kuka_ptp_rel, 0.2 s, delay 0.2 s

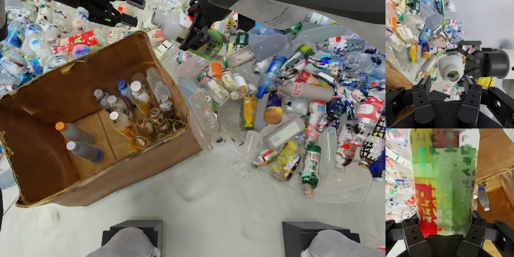R joints 26 17 6 -104 38 134 55, 554 133 478, 2 56 -83, -100 3 0, 59. L joints -1 10 17 -109 -58 89 -11, 560 245 544, -3 -87 -50, 0 -50 87, 52. Camera 172 104 938, 29 2 -96, 1 -100 -1

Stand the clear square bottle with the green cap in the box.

R: PTP_REL {A1 0.08, A2 0.01, A3 -0.08, A4 0.01, A5 0.05, A6 0.01, A7 -0.02}
R: GRIP(19.2)
L: PTP_REL {A1 -1.05, A2 -0.91, A3 -0.73, A4 -0.01, A5 1.77, A6 1.27, A7 -1.37}
